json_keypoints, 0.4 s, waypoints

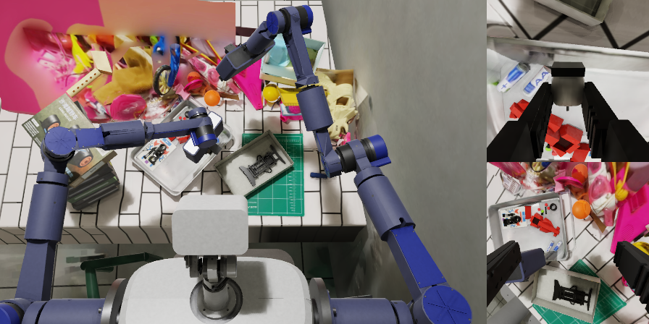R 662 -14 308, 10 37 -92, 66 -72 -22, 66. L 505 74 75, 0 0 -100, -82 57 0, 19. Camera 78 -44 1317, 29 0 -96, 0 -100 0
{"right": {"points": [650.6, -58.7, 418.9, 633.9, 16.9, 317.7, 690.1, -44.7, 298.6]}, "left": {"points": [504.7, 73.6, 195.2, 489.2, 84.7, 75.2, 521.0, 62.5, 75.3]}}

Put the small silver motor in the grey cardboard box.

{"right": {"points": [650.6, -58.7, 419.1, 633.8, 17.1, 317.9, 690.3, -44.9, 298.7]}, "left": {"points": [452.9, 5.3, 194.4, 441.1, 10.8, 74.4, 464.9, -0.5, 74.4]}}
